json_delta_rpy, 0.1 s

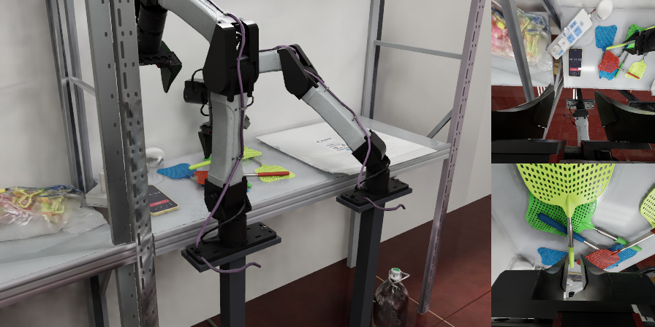R 394 41 47, -2 -2 -100, -97 -23 2, 24. L 279 281 303, 47 2 -88, 1 -100 -2, 87. Camera -787 749 580, 76 -53 -38, -57 -82 0

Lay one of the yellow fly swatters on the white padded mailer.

{"right": {"position": {"x": 0.6, "y": 0.2, "z": -1.2}, "rotation": {"roll": 0.1, "pitch": -0.1, "yaw": 0.1}}}
